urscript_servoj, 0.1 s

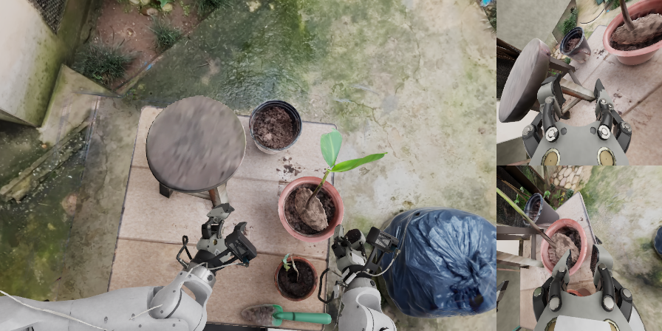R joints -111 -96 98 -126 -64 5 41, 380 -233 137, 83 11 -55, -19 -86 -46, 36. L joints 57 -49 -8 -120 99 40 -44, 374 44 185, 88 -33 -35, -48 -68 -56, 56. Camera 293 39 1117, 22 -1 -98, 13 -99 4
servoj([-1.9382, -1.6750, 1.7063, -2.1921, -1.1242, 0.0847, 0.7136]) # right
rq_move(179) # right
servoj([1.0002, -0.8493, -0.1435, -2.0911, 1.7205, 0.7001, -0.7646]) # left
rq_move(136) # left

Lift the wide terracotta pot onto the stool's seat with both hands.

rq_move(182) # right
servoj([1.0354, -0.9885, -0.2227, -2.0276, 1.5010, 0.7552, -0.7049]) # left
rq_move(149) # left
